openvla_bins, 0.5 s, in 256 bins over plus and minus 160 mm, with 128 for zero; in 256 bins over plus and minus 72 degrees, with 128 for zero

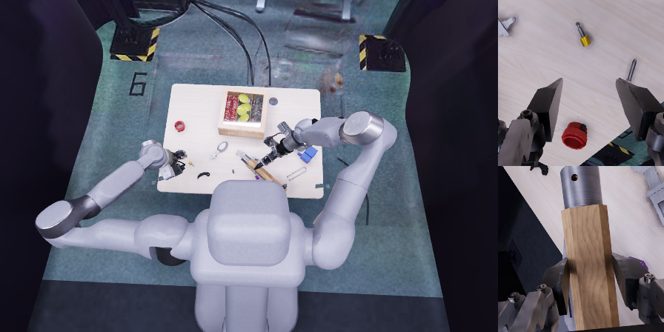R 42 3 1341, -63 49 60, 50 -34 80, 40. L -313 -34 1351, 13 0 99, -90 41 12, 48. Camera 1374, 0 -30 -95

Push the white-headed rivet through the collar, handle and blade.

126 128 129 130 131 131 0 93 123 153 128 111 136 140
